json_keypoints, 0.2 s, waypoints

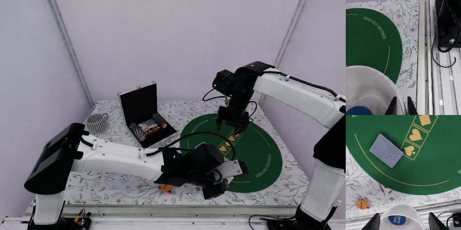R 275 -183 209, 4 6 -100, -26 -96 -7, 57. L 107 -155 132, 15 -75 -65, -99 -10 -11, 12. Camera -161 16 656, 76 1 -64, 1 -100 0
{"right": {"points": [270.4, -190.5, 328.5, 285.3, -146.4, 211.4, 265.2, -220.1, 206.2]}, "left": {"points": [88.2, -65.1, 209.9, 90.8, -156.3, 130.4, 122.3, -153.0, 134.0]}}

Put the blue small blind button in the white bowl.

{"right": {"points": [287.4, -208.6, 322.0, 315.9, -175.7, 203.9, 294.8, -248.5, 202.9]}, "left": {"points": [118.7, -94.0, 193.9, 119.0, -184.5, 114.4, 138.9, -184.1, 116.6]}}
